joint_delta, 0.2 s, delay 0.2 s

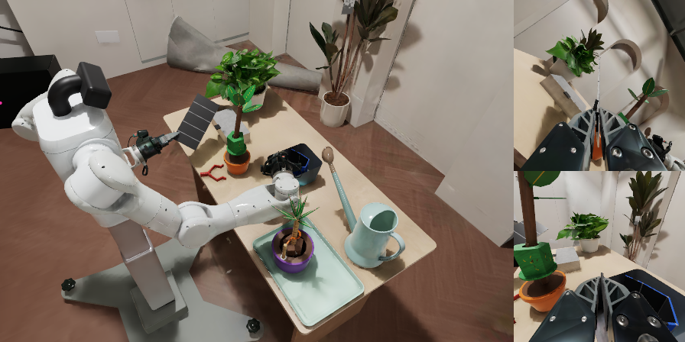R joints -55 -77 84 -55 1 3 68, 582 -54 153, 38 89 -25, 92 -40 0, 0. L joints 140 -55 -74 -112 -84 -53 -26, 280 252 142, 98 7 16, -9 -61 78, 3. Camera 83 -829 1082, 31 59 -74, 89 -46 0

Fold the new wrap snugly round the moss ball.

L525528418391752611747497
